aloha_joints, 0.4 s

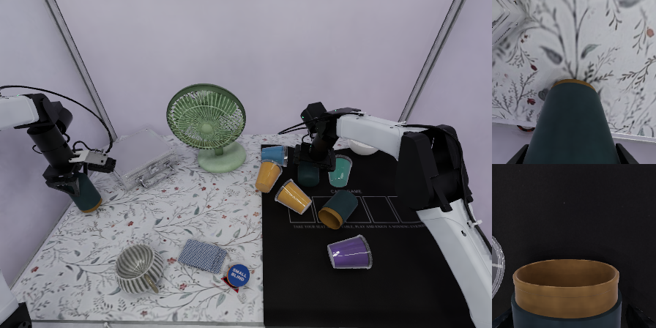R joints 23 147 131 -52 5 32, 540 -187 33, 34 7 -94, -15 -98 -12, 82. L joints 13 122 102 -70 0 93, 400 496 94, -1 0 -100, -98 -18 1, 66. Camera -74 2 598, 74 3 -67, 2 -100 -2
[0.232, 2.127, 1.777, -1.215, 0.005, 1.626, 0.69, 0.394, 2.570, 2.289, -0.916, 0.083, 0.556, 0.86]

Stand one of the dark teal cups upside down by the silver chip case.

[0.230, 2.133, 1.773, -1.202, 0.007, 1.624, 0.68, 0.398, 2.595, 2.321, -0.900, 0.097, 0.545, 0.85]
